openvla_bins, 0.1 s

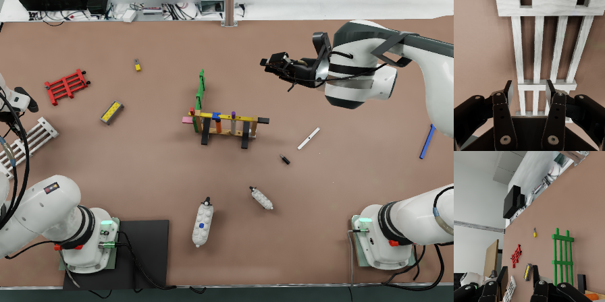R 123 -264 834, -76 -31 57, 49 29 82, 34. L -842 -69 1097, -24 56 79, 73 64 -24, 48. Camera 1055, 0 -34 -94

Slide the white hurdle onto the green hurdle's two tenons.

128 128 128 128 128 128 99 128 128 129 128 128 128 137
